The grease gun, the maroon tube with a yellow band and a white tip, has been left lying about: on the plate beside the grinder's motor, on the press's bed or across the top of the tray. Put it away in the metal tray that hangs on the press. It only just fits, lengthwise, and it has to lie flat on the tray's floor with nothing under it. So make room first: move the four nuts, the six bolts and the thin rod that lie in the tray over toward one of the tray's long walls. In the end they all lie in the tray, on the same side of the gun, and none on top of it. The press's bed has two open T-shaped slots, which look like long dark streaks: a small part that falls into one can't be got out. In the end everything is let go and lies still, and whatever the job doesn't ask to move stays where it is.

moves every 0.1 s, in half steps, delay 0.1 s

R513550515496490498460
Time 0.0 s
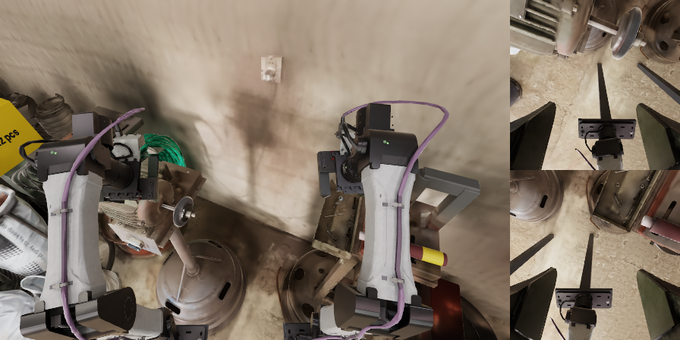C549 R557631344501588547600499500087 L430632343499588547600500501087

R526600528492480497460
R537640540490470495460
R540640554498464494477
R539632568506458494485
R541634573506456494500
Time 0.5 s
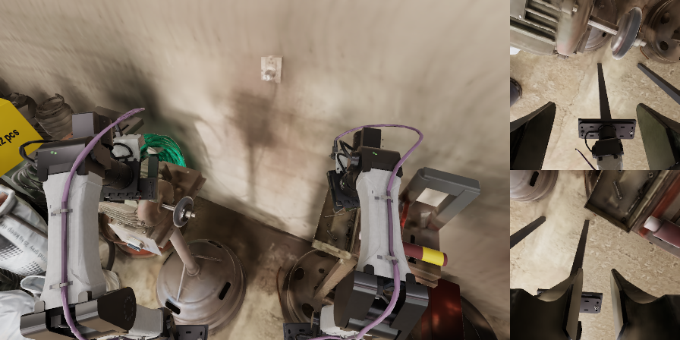C549 R562654346497593535599499511028 L430632343499588547600500501087

R543640573504456494500
R543644571502456494500
R541644567502458494500
R538646564502458494500
R531640552504466496500
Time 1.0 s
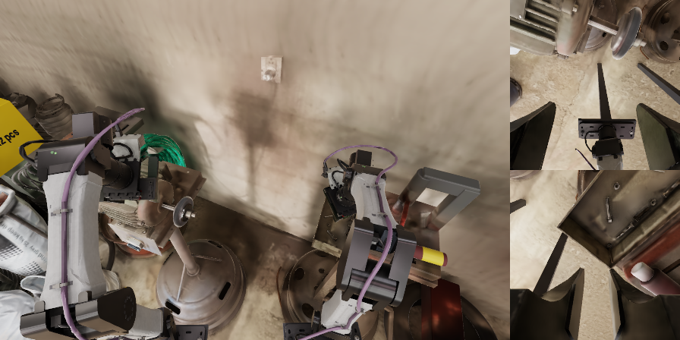C549 R570684356492596528594498533027 L430632343499588547600500501087

R525632540504472498500
R516622529504480500500
R510616523504486502500
R505602516504490502500
R503588510504494504500
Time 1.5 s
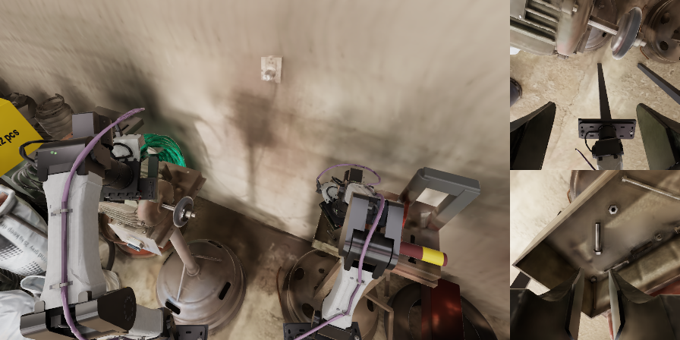C549 R574710361491597524589497545027 L430632343499588547600500501087

R501564508504496504500
R500548506
R498530502
R498522496
R495516492
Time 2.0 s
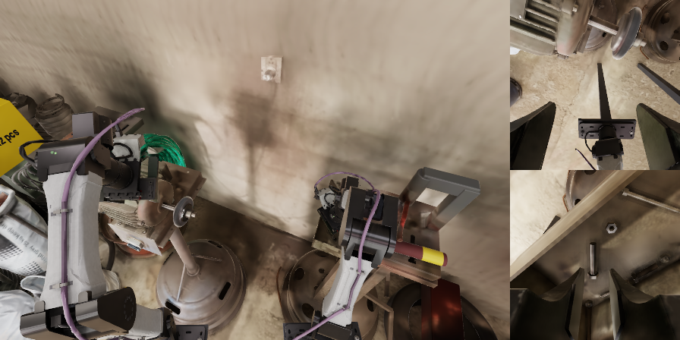C549 R575720364491596527589495546027 L430632343499588547600500501087

R495516488496498506500
R493516486494498506500
R493518484494498506500
R493514486494498504500
R495510488
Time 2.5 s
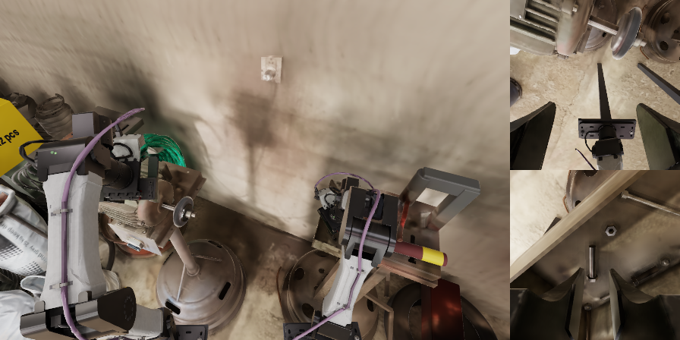C549 R574721363490596527589496546027 L430632343499588547600500501087

R498504494
R498502496
R498500496
R500500496
R500500496
hold
R500514496496500502500
R502528496494500502500
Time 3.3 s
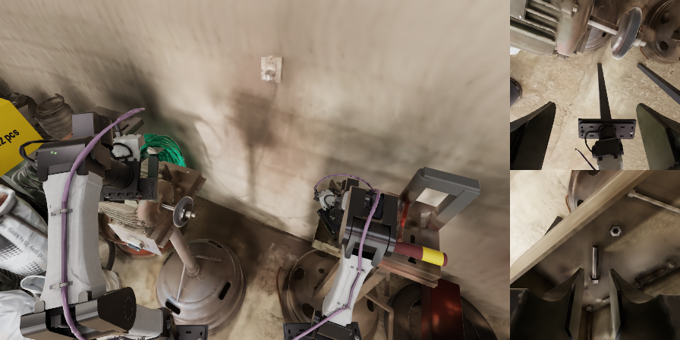C549 R574722363489596526588497547027 L430632343499588547600500501087

R502530498494500502500
R504522506
R505508514502500500500
R505506516
R505508514
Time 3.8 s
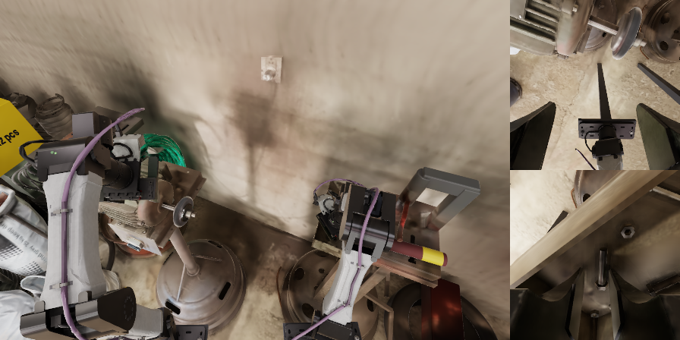C549 R573726360487597521588501547026 L430632343499588547600500501087

R505508514500500500500
R505508514
R505508514
R505508514
R505508514
R505508514502500500473
R505508514502500500473
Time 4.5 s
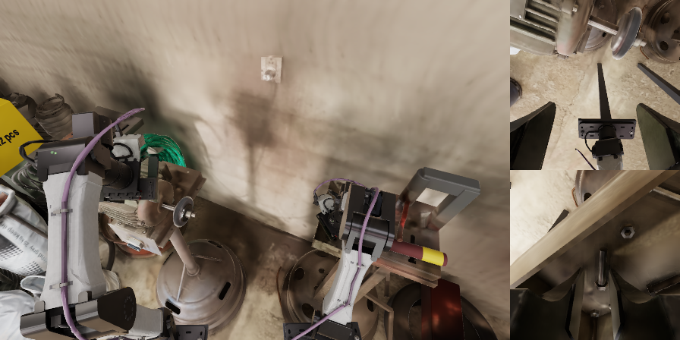C549 R574727361487597521588501547019 L430632343499588547600500501087

R501508512502498500488
R496508506500498500493
R496508506500498500493
R496508506500498500493
R496508506
R496508506
R496458506508498497493
R497408508516498495493
R506392498517528489493
R515382489517558483493
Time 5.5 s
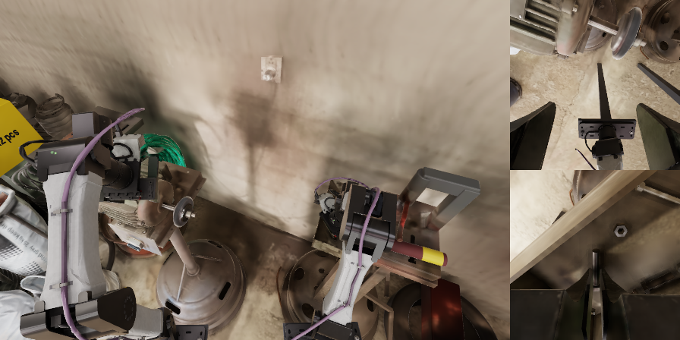C549 R575723361488596524589499546007 L430632343499588547600500501087

R530416470513600477493
R541452449506632474493
R544484445504636472493
R546494463510630469493
R538484494516592471493
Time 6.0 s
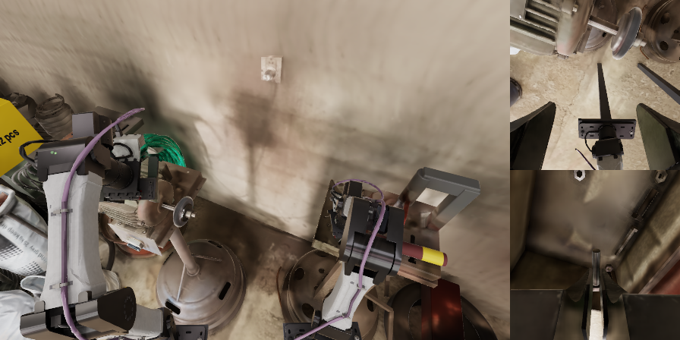C549 R578715351512597522599489491008 L430632343499588547600500501087

R529476512517558477493
R521472521517532481493
R515472519513518483493
R513472519511512485493
R511472517511508487493
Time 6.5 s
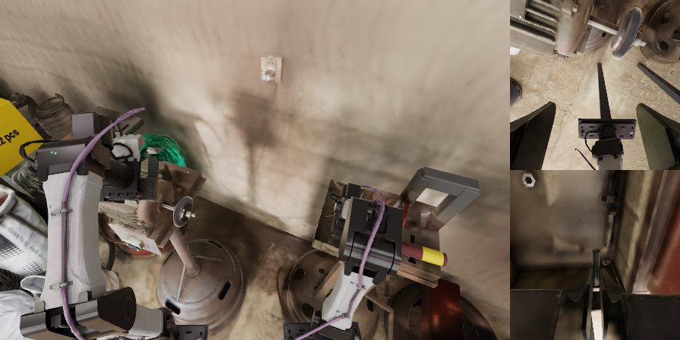C549 R580716350525595518591483463008 L430632343499588547600500501087

R511474517509506489493
R511476513509504491493
R507504510506502494493
R502532506
R500554498496498500493
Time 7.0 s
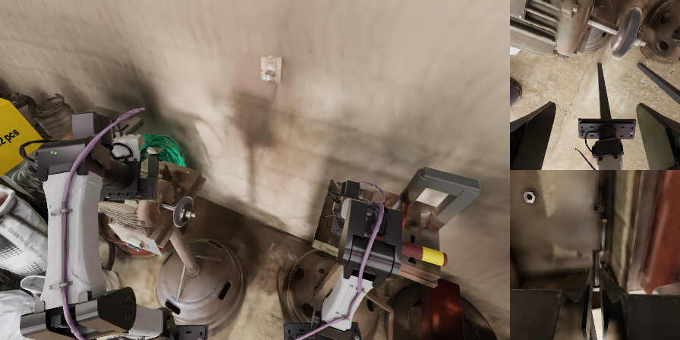C549 R582713352531592522589480458008 L430632343499588547600500501087

R497568492488498505493
R495566490484498505493
R495556490486498505493
R498538496490498505493
R500532500492498505493
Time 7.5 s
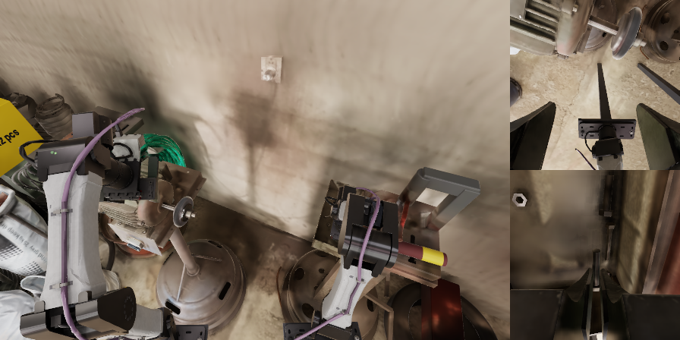C549 R582721351531593519589479459008 L430632343499588547600500501087

R500528500492498505493
R500526502492498505493
R500520504494498502493
R500518504
R500518502
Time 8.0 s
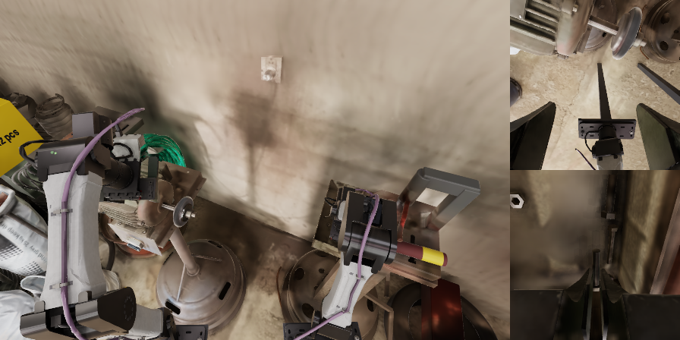C549 R582723351530594517589479459008 L430632343499588547600500501087

R500518502496498502493
R498514500
R498508500
hold
hold
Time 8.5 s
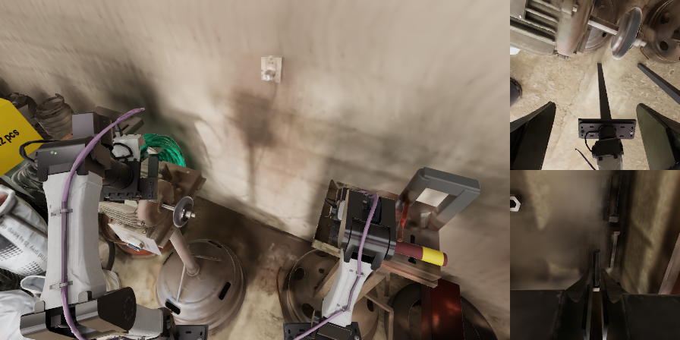C549 R582725351530594516589478460008 L430632343499588547600500501087

hold
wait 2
R498500500498498502514
R498500498498498502509
R498500498498498502507
R498502494
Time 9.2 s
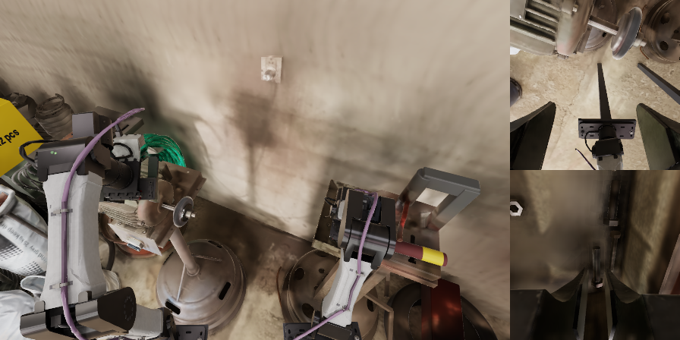C549 R582725352530594516589478460017 L430632343499588547600500501087

R498502494
R498502494
R498502494
R498472494
R498444496
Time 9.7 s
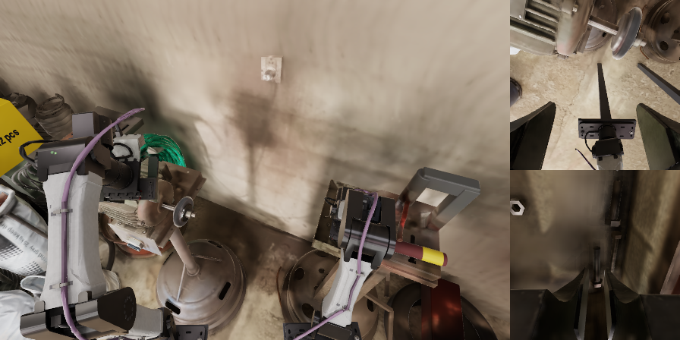C549 R582725352530594516589479461017 L430632343499588547600500501087

R495426510500478506515
R492414527505454510515
R483432545507418516510
R473460552505390522500
R466480558504364528500
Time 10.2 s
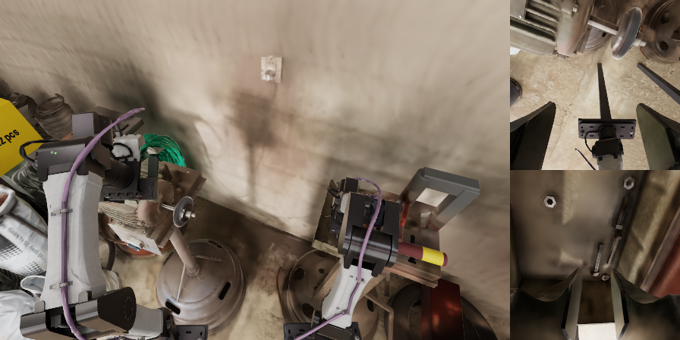C549 R580716357520595523597483484031 L430632343499588547600500501087

R464490562504350532500
R462500561504346534500
R457506549502346534500
R456506529500366532500
R459502515500386528500
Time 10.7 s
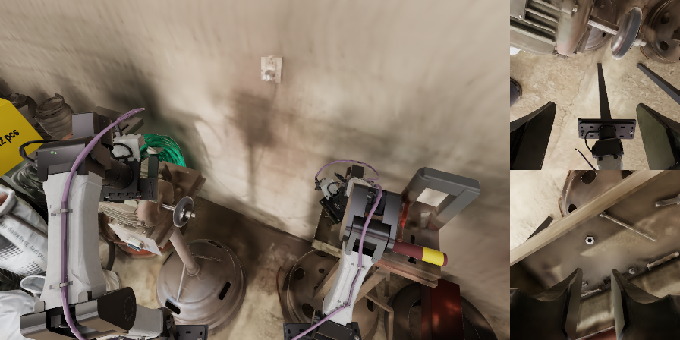C549 R577714374482595526576497565031 L430632343499588547600500501087

R465522492495426522500
R474544478493458518500
R480550469489480515500
R486542475489490513500
R489528479491496511500
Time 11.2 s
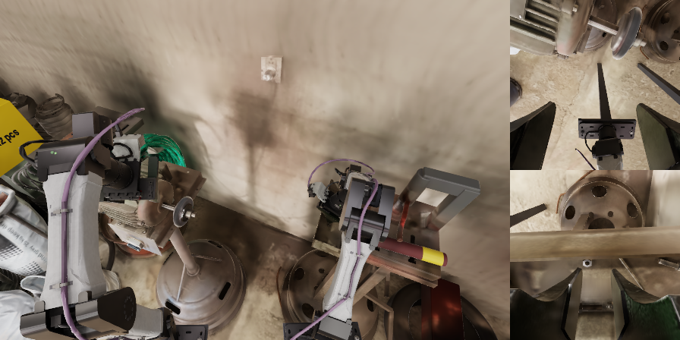C549 R573720376466593515544502590031 L430632343499588547600500501087

R491516485493500511500
R493506488495502508500
R495502488497502508500
R495500488497502508500
R495502488497502508500
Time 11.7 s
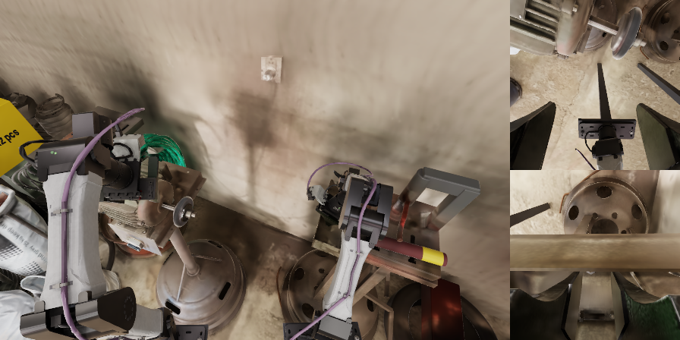C549 R573723376465593513542504590031 L430632343499588547600500501087

R495502488497502508500
R495502488496502506500
R495502488494502504500
R495502490
R495502492
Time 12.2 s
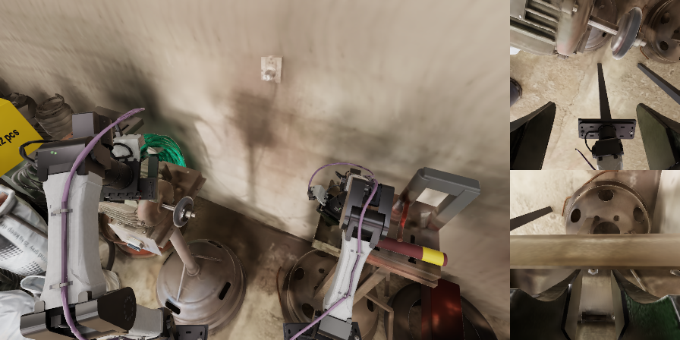C549 R572723375462592512543506590031 L430632343499588547600500501087

hold
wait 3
R502506502
R502512500
R502516500498500500500
R502520502
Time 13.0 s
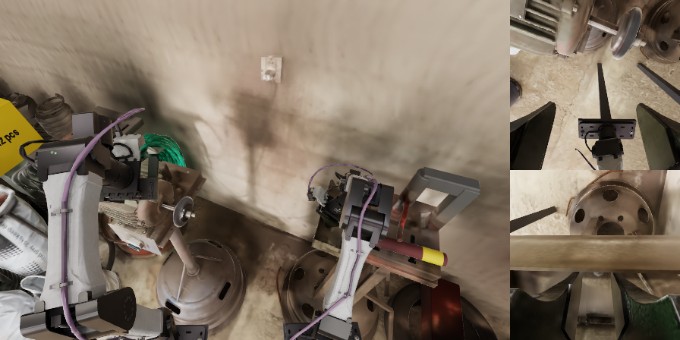C549 R572724374461592510543508590031 L430632343499588547600500501087

R502518504498500500500
R502512506
R502510506
R502512504
R502512502
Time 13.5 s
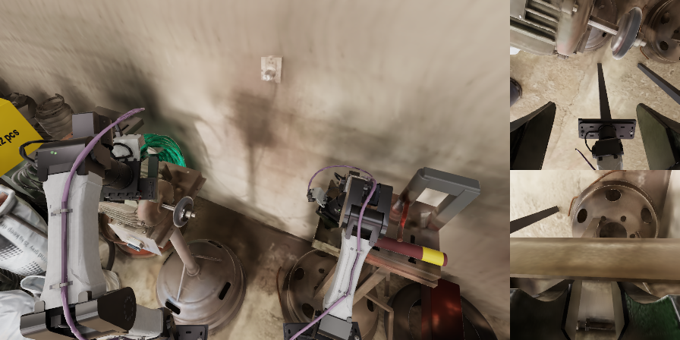C549 R572726373461591509543510590031 L430632343499588547600500501087

R502512504
R502512504
R502512504
R502512502500502500476
R502512504500500500476
R500510498498500500486
R500508494
R500508494
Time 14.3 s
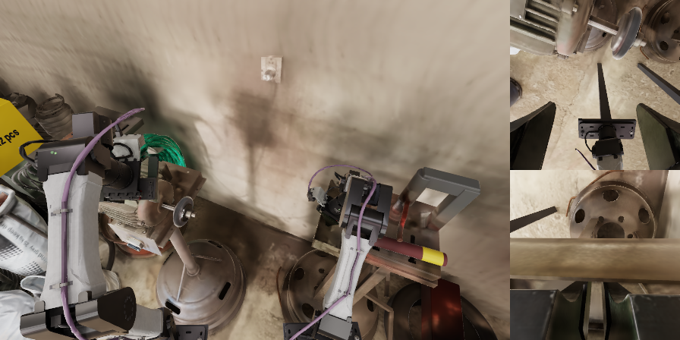C549 R572726375461592510543509590011 L430632343499588547600500501087

R500508494
R500508494498502500504
R500508494
R500484494502502500500
R500458494508500497500
R522450474503500486500
R543442457498500474500
R569444449494498464500
R585446446491496456500
R565472456492496466500
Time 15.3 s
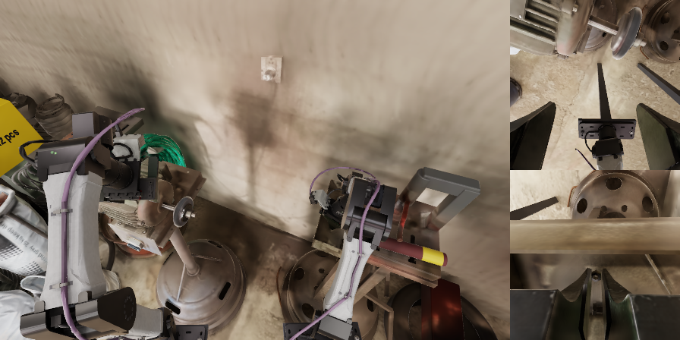C549 R577724369468594508544508589011 L430632343499588547600500501087

R542492465490496477500
R523498480493494484500
R517500489495494488500
R513504491495496490500
R511506491495496492500
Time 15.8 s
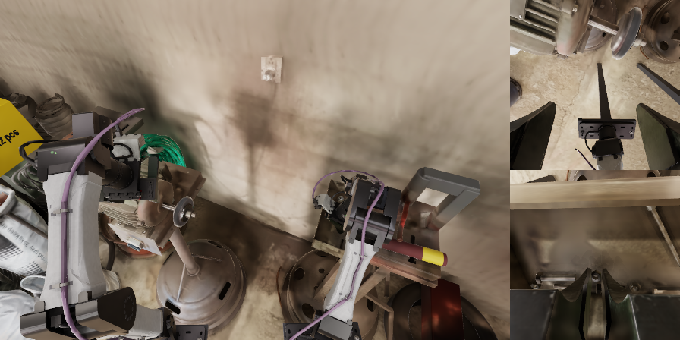C549 R582724365475597503545508589011 L430632343499588547600500501087

R512504495497496492500
R512498499497496492500
R514494501499496492500
R514492501499496492500
R514492501499496490500
R514492501499496490500
R514492501499496492500
R512492501501496492500
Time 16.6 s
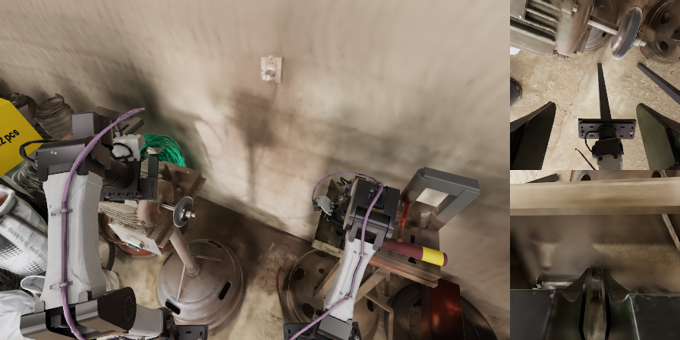C549 R582726364476597501544510589011 L430632343499588547600500501087

R508492503502496494500
R506492504
R502492504
R500492504
R498492504
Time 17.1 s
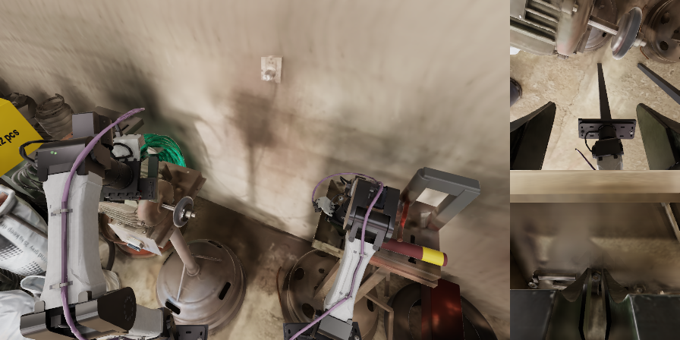C549 R583726364479598500543510590011 L430632343499588547600500501087

R498492504
R498494504
R500494504
R500494504
R500494504
R500494504
R500494504
R500494504
R500494504
R498496502
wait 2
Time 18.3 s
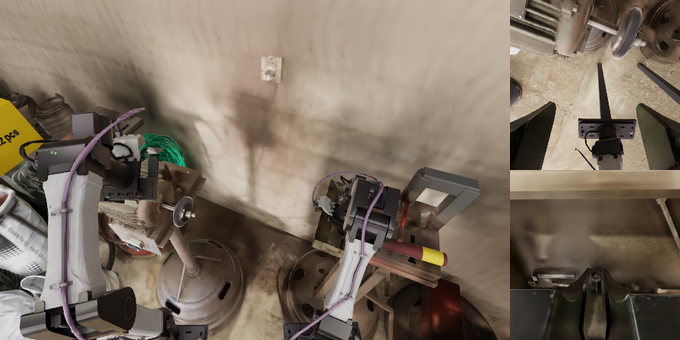C549 R584725364479598501543508590011 L430632343499588547600500501087

hold
hold
R498502498498502502514
R498502498498502502511
R498502498498502502508
R498502498
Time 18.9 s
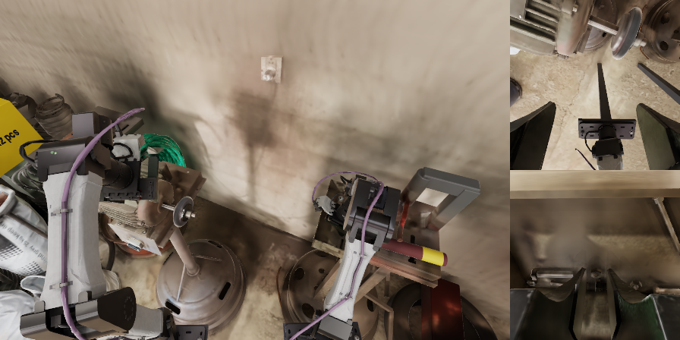C549 R584725364479598501543508590022 L430632343499588547600500501087

R498502498
R498502498
R498478498
R498454498
R495440520504484504506
R493430545511468507506
R489450571517448511500
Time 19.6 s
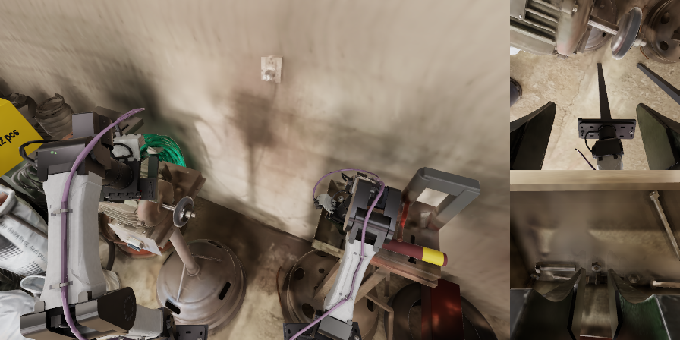C549 R584721366479598502541507591026 L430632343499588547600500501087

R479474580517430515500
R471504570511426517500
R463532553503428518500
R465558514493450516500
R471564492489468513500
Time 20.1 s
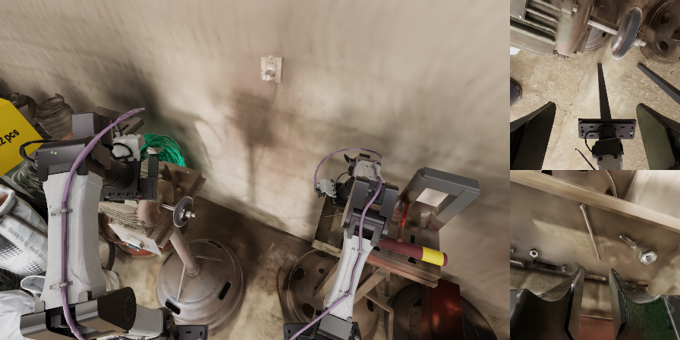C549 R585713385473596509507492599027 L430632343499588547600500501087

R477562481487482511500
R481558485489488509500
R483550487488492507500
R485544491490492507500
R486536493492494507500
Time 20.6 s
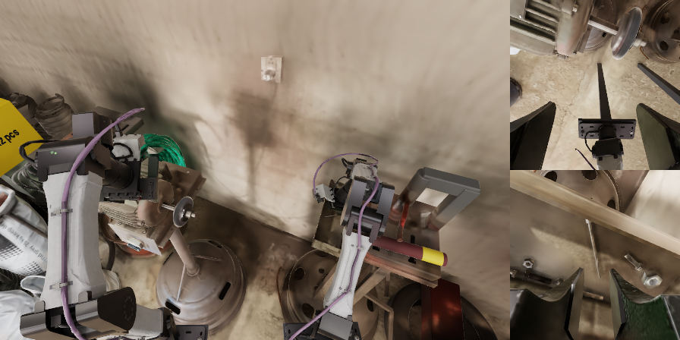C549 R583719384470595504499496600027 L430632343499588547600500501087

R486532493492494505500
R485530491492494505500
R487528491492494505500
R487528491492494505500
R487528491492496505500
R487526489492496505500
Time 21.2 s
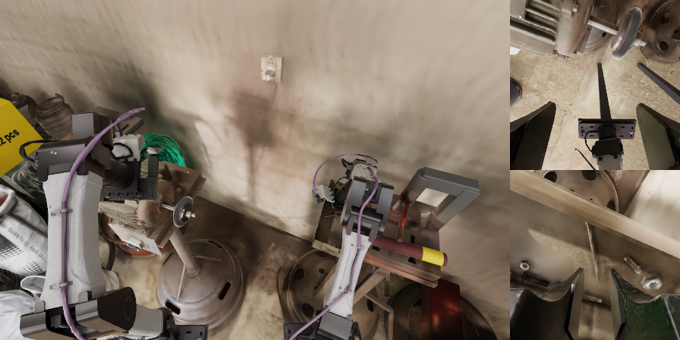C549 R583721384469595503498496600027 L430632343499588547600500501087

R487516491494496504500
R494504494
hold
hold
hold
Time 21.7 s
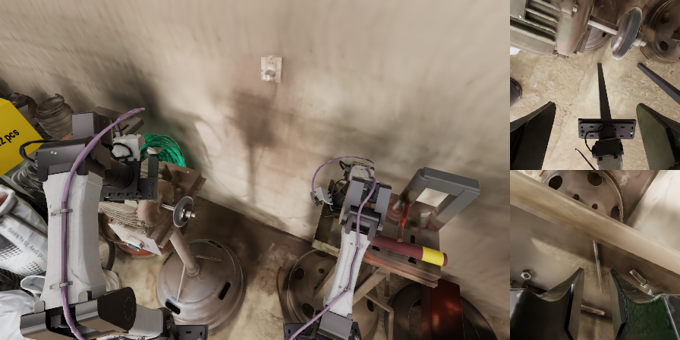C549 R581724383467594500496499600027 L430632343499588547600500501087

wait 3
R500508502
R500514504498502500500
R500520504
R500522504496502500500
R498518500
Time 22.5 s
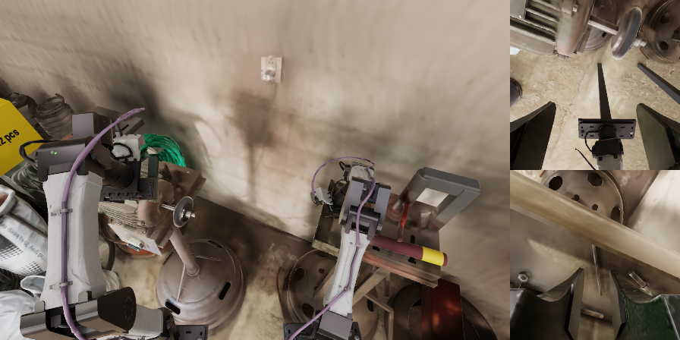C549 R581725383467594499496499600027 L430632343499588547600500501087

R500512502
R498510498
R498510498
R498512498
R498510498
R498510498
R498510498
R498510498498502500472
R498510500498502500472
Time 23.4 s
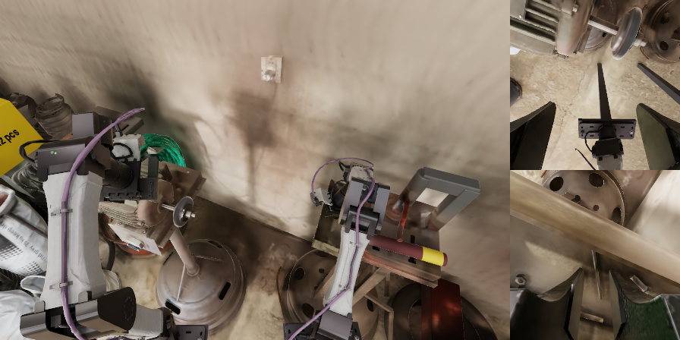C549 R581726384466594499496500600020 L430632343499588547600500501087

R498510496496502500487
R500510496
R500510496
R500510496
R500510496
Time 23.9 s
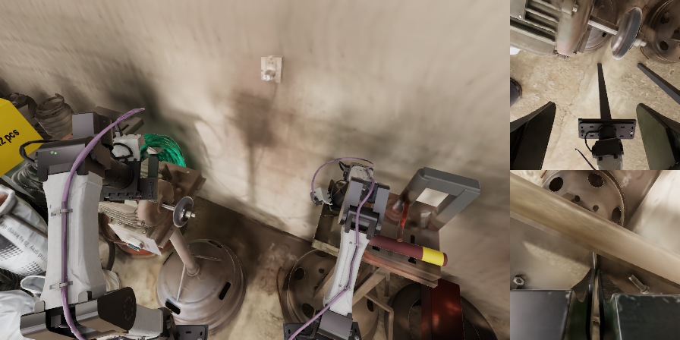C549 R581726384466594499496500600003 L430632343499588547600500501087

R500510496
R500484496502500498497
R500460496506500496497
R502446496506518496497
R506432494506538498497
R514430501508568497497
R525428512514590495497
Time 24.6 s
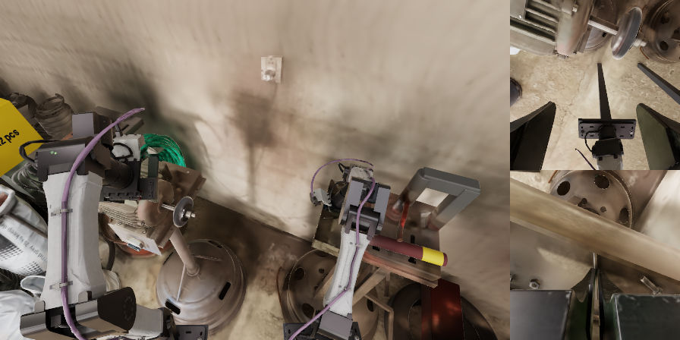C549 R580726380466594498506504600003 L430632343499588547600500501087

R533432520518616495497
R542438525520632493497
R552442529522648493497
R558446532521656491497
R564450534521658489497
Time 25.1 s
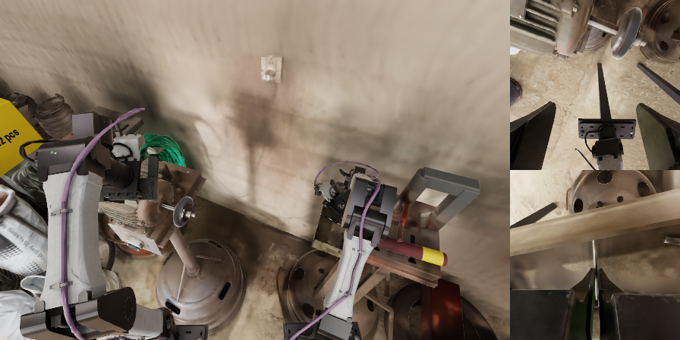C549 R580724375473595515568508573003 L430632343499588547600500501087

R568452534521658485497
R570454533523650484497
R570456531523642482497
R568452532523620482497
R568454530523604480497
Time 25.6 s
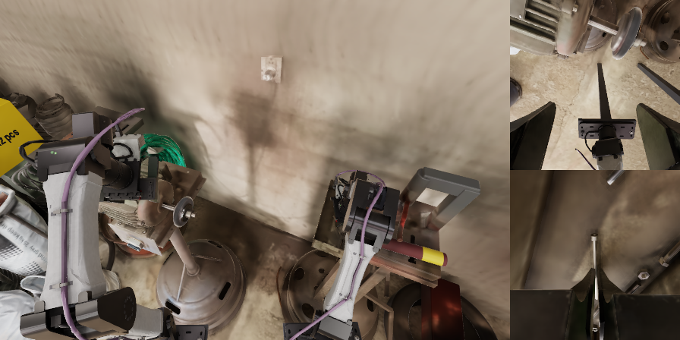C549 R582726373495597525600507496003 L430632343499588547600500501087

R562452528521572481498
R556450526521546481498
R552448525519528481498
R548448525519518483498
R546448523519512483498
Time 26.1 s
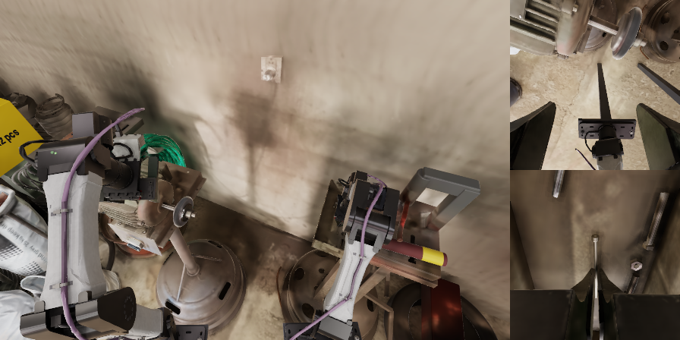C549 R585726374506597525593504464003 L430632343499588547600500501087

R546448523519510483498
R540450523517508485498
R528458524515504487498
R513486517508500493498
R502512506
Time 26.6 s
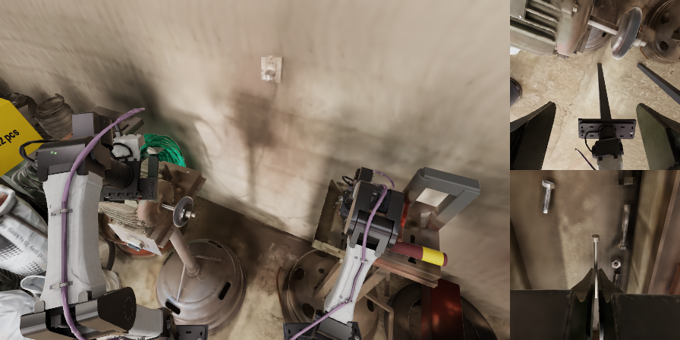C549 R590720377514594532591500459003 L430632343499588547600500501087

R496528498494498502498
R496536496492498505498
R494540494490498505498
R494544494490498505498
R494544494490498505498
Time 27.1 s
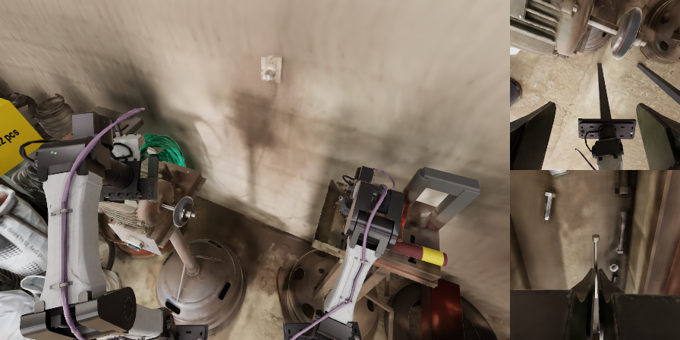C549 R591720378515593533591499459003 L430632343499588547600500501087

R494540496490498505498
R496536498492498505498
R496532500494498504498
R496530500494498504498
R496530500494498504498
